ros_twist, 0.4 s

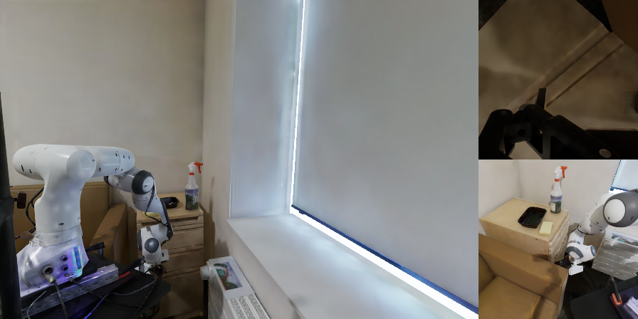R 543 215 -305, 40 47 -78, -22 88 42, 89. Camera -369 -813 534, 88 46 -13, 46 -88 3

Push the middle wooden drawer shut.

twist: {linear: {x: 0.006, y: 0.006, z: -0.002}, angular: {x: 0.00, y: 0.00, z: 0.00}}
gripper: {position: 0.089}
